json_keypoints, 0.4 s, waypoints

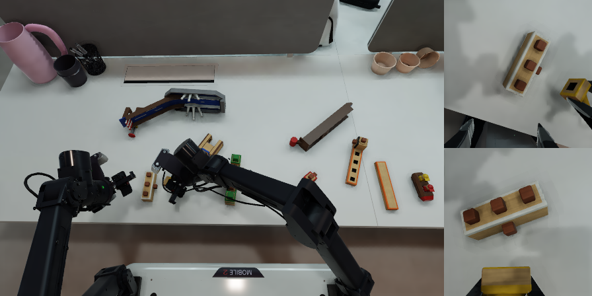R 294 204 63, 3 69 -72, 93 -29 -24, 31. L 240 319 144, 34 -12 -93, 40 -88 25, 49. Camera 2 7 865, 46 4 -89, 1 -100 -4
{"right": {"points": [289.6, 121.0, 149.4, 270.4, 211.3, 68.7, 317.3, 196.4, 56.8]}, "left": {"points": [199.6, 333.3, 256.1, 254.1, 289.2, 152.8, 226.5, 349.7, 135.3]}}

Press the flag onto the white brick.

{"right": {"points": [288.2, 130.6, 155.1, 284.3, 218.8, 73.2, 299.1, 208.9, 64.2]}, "left": {"points": [182.1, 346.8, 244.2, 244.2, 298.0, 147.4, 200.4, 344.6, 120.7]}}
